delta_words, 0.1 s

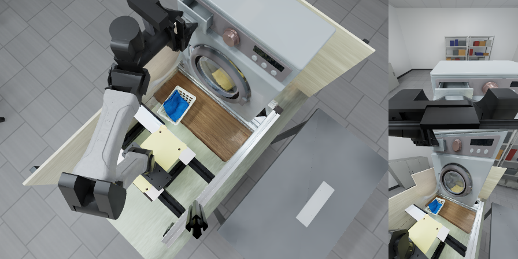R -19 501 401, 67 0 75, 75 -1 -67, 46. Camera 928, 0 98 22, 100 0 0

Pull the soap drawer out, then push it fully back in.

R left 12 down 1 near 17 tipaway 0 close 13
